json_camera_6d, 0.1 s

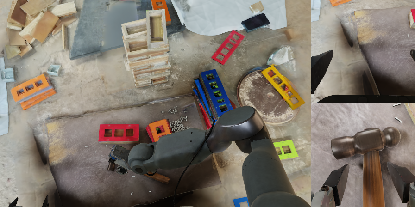R -154 262 1132, -37 26 89, 36 -85 39, 55. L -426 323 895, -8 -48 87, 100 -8 5, 101. Camera 1161, 0 -42 -91
{"right": {"position": [-0.154, 0.262, 1.132], "rotation": [-0.858, -0.464, -0.219, 0.359, -0.848, 0.391], "gripper": 0.055}, "left": {"position": [-0.426, 0.323, 0.895], "rotation": [-0.050, -0.874, -0.483, 0.995, -0.083, 0.047], "gripper": 0.101}}

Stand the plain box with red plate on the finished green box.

{"right": {"position": [-0.157, 0.238, 1.103], "rotation": [-0.866, -0.444, -0.228, 0.335, -0.856, 0.395], "gripper": 0.095}, "left": {"position": [-0.426, 0.323, 0.895], "rotation": [-0.050, -0.874, -0.483, 0.996, -0.082, 0.046], "gripper": 0.101}}
